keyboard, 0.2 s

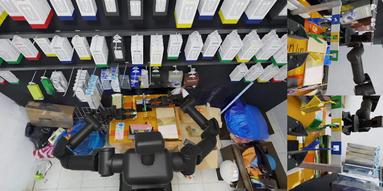R 56 1148 557, -96 26 -9, -9 0 100, 32. L -66 1127 460, 95 26 18, 19 0 -98, 30. Camera 1275, 0 88 48, 100 0 0

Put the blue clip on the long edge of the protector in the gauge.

R> a18 f4 s1 x1
